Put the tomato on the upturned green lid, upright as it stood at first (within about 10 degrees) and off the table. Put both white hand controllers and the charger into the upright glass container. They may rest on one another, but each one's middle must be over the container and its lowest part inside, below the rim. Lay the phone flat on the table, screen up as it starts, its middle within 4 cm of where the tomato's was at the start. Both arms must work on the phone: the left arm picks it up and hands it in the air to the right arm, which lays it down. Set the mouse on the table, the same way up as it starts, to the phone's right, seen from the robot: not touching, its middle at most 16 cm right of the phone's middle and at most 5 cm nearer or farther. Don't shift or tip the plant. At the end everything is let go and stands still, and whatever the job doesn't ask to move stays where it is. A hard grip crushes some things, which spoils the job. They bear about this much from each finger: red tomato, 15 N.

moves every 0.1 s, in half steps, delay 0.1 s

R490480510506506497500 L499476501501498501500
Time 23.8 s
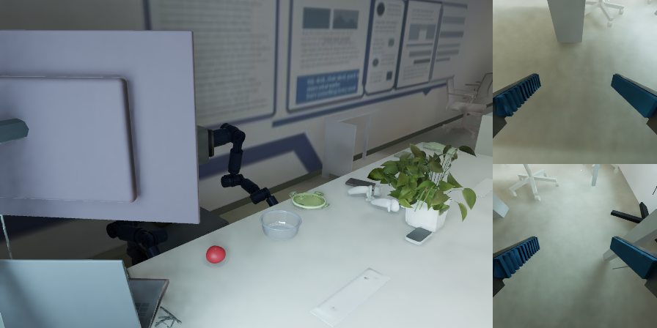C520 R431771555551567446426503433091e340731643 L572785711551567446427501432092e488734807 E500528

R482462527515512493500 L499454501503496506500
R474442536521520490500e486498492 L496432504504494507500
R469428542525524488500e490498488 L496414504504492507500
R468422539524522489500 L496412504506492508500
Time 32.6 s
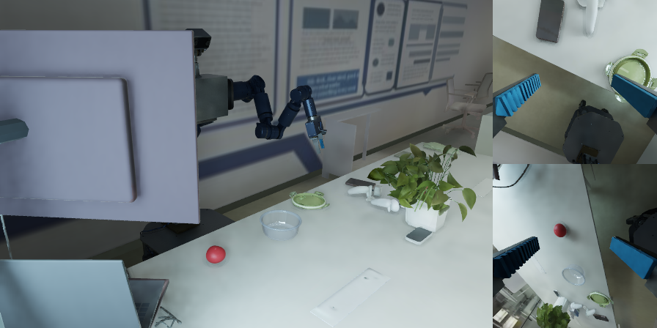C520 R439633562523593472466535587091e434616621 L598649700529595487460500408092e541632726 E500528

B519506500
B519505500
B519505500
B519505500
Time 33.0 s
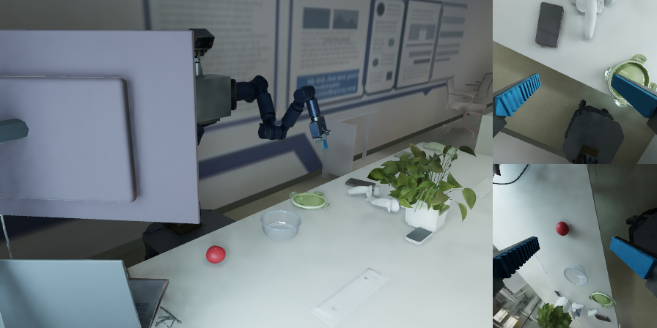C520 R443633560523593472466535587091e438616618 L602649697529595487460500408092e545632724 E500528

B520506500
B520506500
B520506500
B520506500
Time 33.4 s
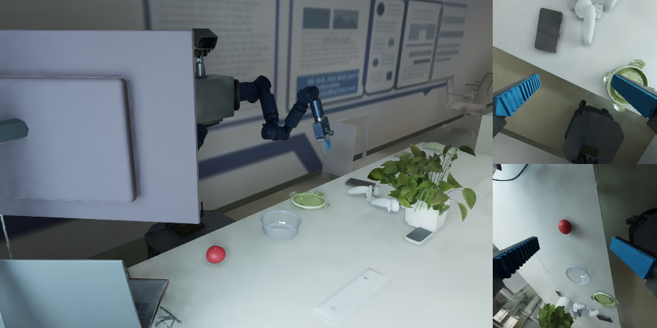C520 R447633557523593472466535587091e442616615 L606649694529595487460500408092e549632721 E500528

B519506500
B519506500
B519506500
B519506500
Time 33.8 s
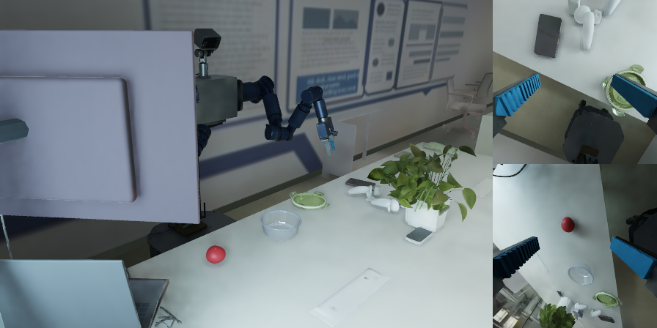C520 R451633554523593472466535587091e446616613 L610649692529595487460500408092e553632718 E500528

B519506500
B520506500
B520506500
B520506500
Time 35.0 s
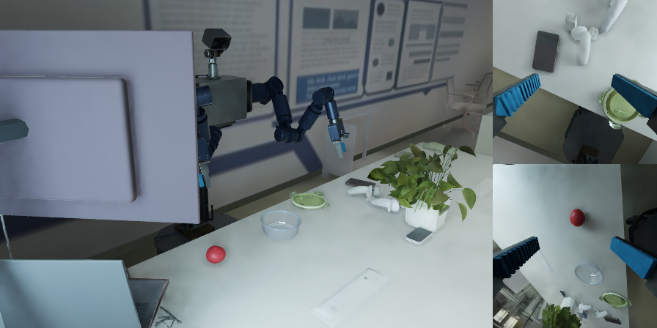C520 R463633546523593472466535587091e459616604 L623649684529595487460500408092e565632710 E500528

B520506500
B520506500
B520506500
B519506500
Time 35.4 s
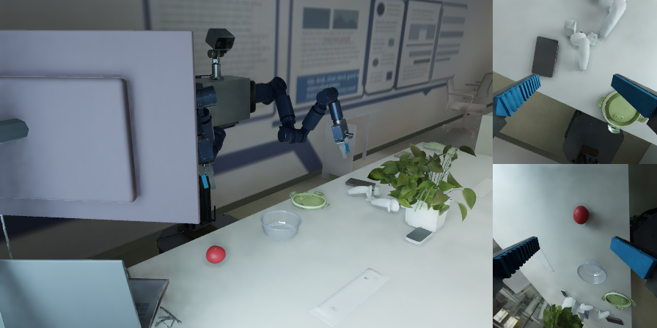C520 R468633543523593472466535587091e463616602 L627649681529595487460500408092e570632708 E500528

B519506500
B519506500
B519506500
B519506500
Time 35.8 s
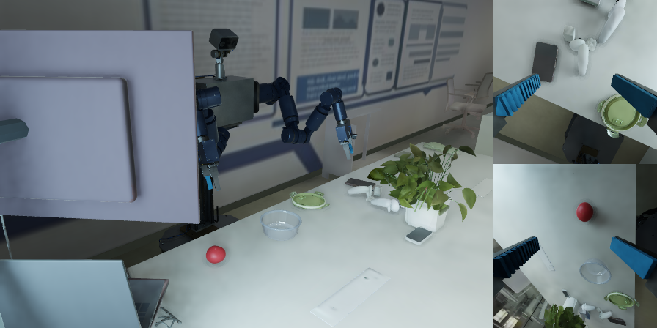C520 R472633541523593472466535587091e467616599 L631649678529595487460500408092e574632705 E500528

B519506500
B520505500
B520505500
B520505500
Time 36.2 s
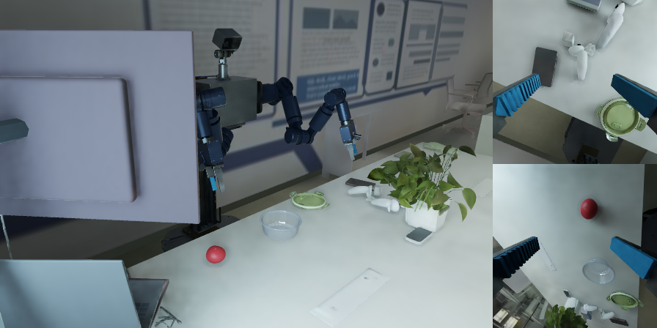C520 R476633538523593472466535587091e471616597 L635649676529595487460500408092e578632702 E500528

B515505500
B510504500
B505503500
hold
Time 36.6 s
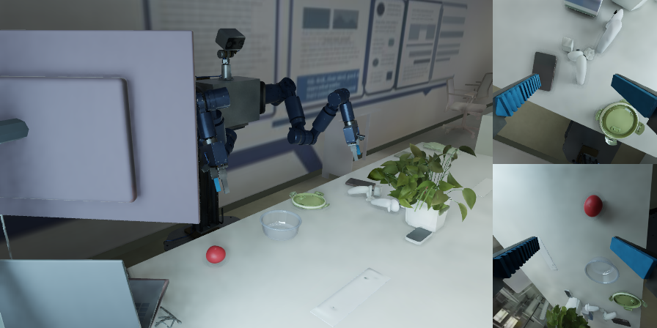C520 R479633536523593472466535587091e474616595 L638649674529595487460500408092e580632701 E500528

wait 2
L503508497e499504504
L513530493500498494500e492522517
L524556487500498489500e482542533
L525578482498500487500e476554546
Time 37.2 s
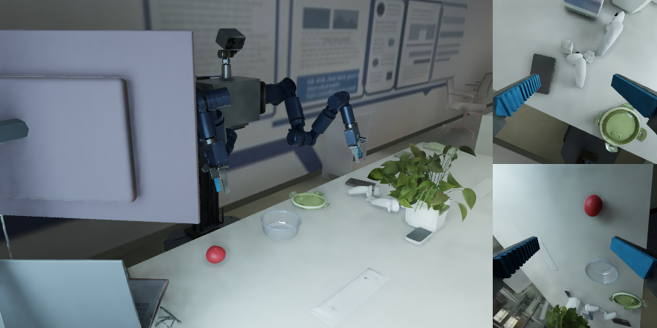C520 R479633536523593472466535587091e474616595 L641656672533593487461501408092e578637705 E500528

L519590480497500486500e469560556
L508592480495502487500e465558560
L498586482493504490500e465550557
L494570486493504493500e470538549
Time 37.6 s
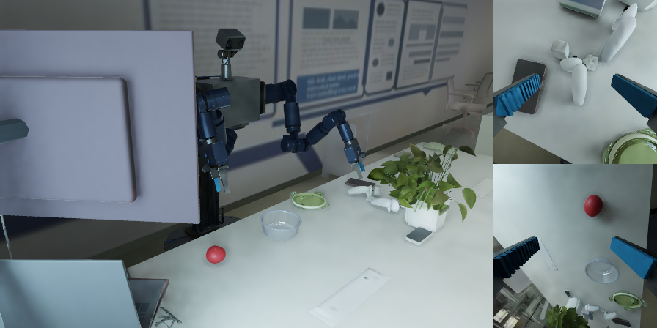C520 R479633536523593472466535587091e474616595 L643675667542589482461500408092e572647715 E500528

L493542493e482522530
L496516499e495506511
hold
hold
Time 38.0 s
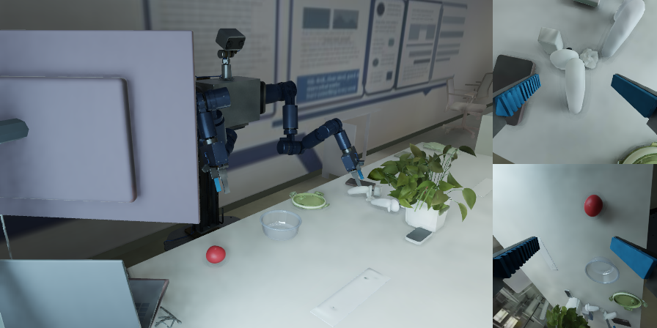C520 R479633536523593472466535587091e474616595 L642680666543588481460499408092e569651720 E500528

hold
hold
L501510499500502500485
L504522498500502500485
L504524498500500500483
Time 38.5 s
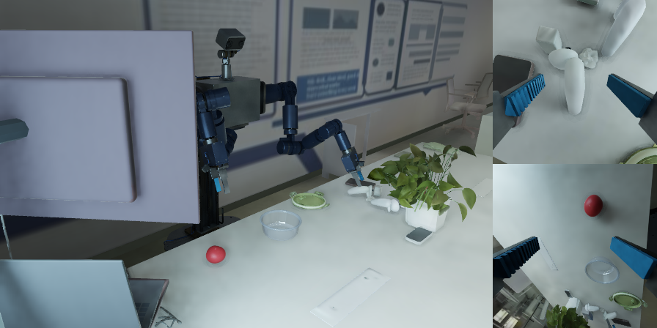C520 R479633536523593472466535587091e474616595 L643682665543588480459499409078e569652721 E500528

L503524500500500500486
L503524500
L504524498
L504524498
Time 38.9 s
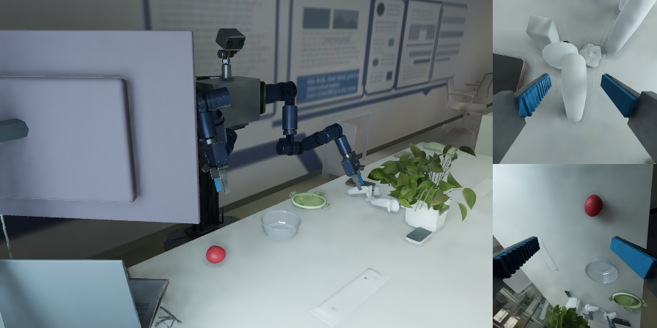C520 R479633536523593472466535587091e474616595 L643687665543588480459499409065e568653723 E500528

L504524498
L503518500
L503514500
L501508499500500500460
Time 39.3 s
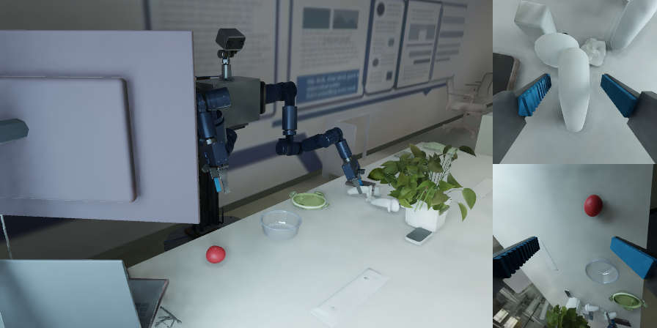C520 R479633536523593472466535587091e474616595 L644691665543588480459499409064e568653724 E500528

L500500500500500500460
L500498500500500500476
L500500500500502500485
L500500500500502500485
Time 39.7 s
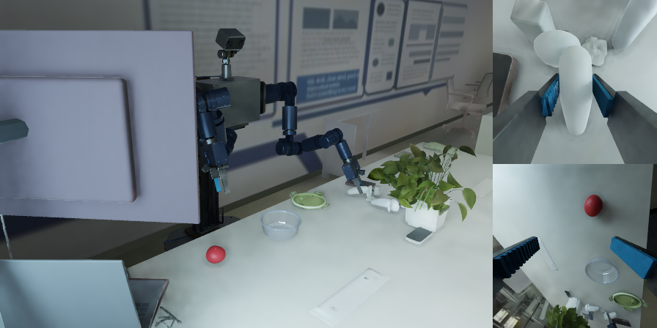C520 R479633536523593472466535587091e474616595 L644692665543588480458499409036e568653724 E500528

L500500500500500500485
L500480500
L500460500
L496434496499508499490
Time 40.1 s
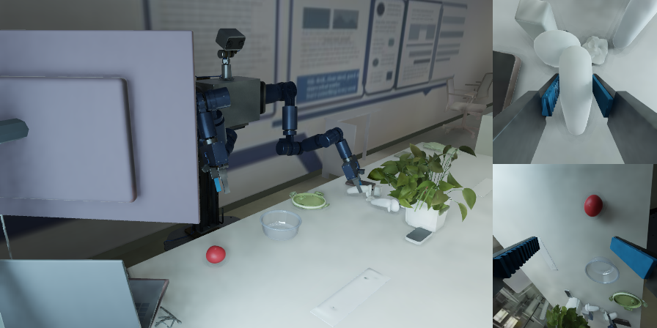C520 R479633536523593472466535587091e474616595 L644688666542589481459500409036e569653723 E500528

L493416493499514499490
L474424475499524499490
L452434457496534499490
L471466475497520500490
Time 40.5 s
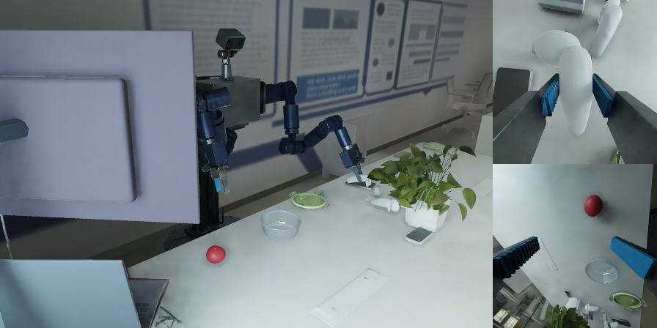C520 R479633536523593472466535587091e474616595 L639672661539588472443499418036e572650719 E500528

L494494494
hold
hold
L492498479500508500490e500498497
L466498423496526499490e498492484
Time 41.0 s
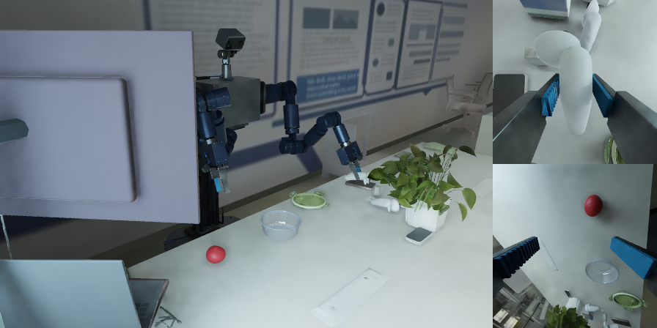C520 R479633536523593472466535587091e474616595 L637671658538588470440499420036e572649717 E500528

L426498358491546497490e494486472
L379496308490562496490e491480458
L334492283486574495490e486472448
L290490285483580495490e483468445
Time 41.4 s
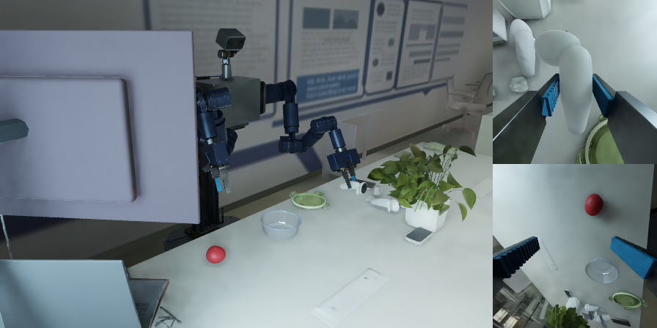C520 R479633536524593472466535587091e474616595 L612671619522584449411496455036e571645710 E500528

L258488307483580498490e482462441
L246490343484576496490e479458441
L254492383486568497490e478458445
L282498421489558497490e478460454
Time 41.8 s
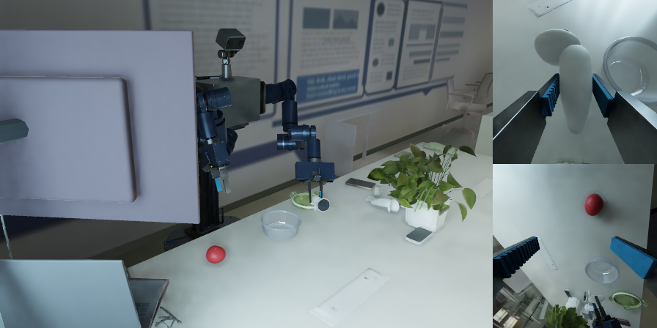C520 R479633536524593472466535587091e474616595 L558670584489577437401497513036e566637698 E500528

L325502448489546497490e481464462
L373504470493532499490e484474473
L430502486496518499490e490482485
L476498496497506500490e497494494
